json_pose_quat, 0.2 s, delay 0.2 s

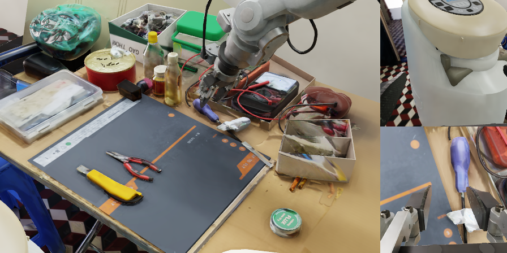R 565 -496 80, 38 -18 -91, -44 -90 0, 44. L 419 221 179, 95 -12 -29, -13 -99 -2, 100. Camera 153 288 712, 40 -67 -63, -86 -52 0
{"right": {"position": [0.565, -0.496, 0.080], "rotation": [0.048, 0.951, -0.220, 0.212], "gripper": 0.044}, "left": {"position": [0.419, 0.221, 0.179], "rotation": [0.031, 0.800, -0.056, 0.596], "gripper": 0.100}}

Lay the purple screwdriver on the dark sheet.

{"right": {"position": [0.559, -0.519, 0.071], "rotation": [0.051, 0.950, -0.223, 0.212], "gripper": 0.043}}
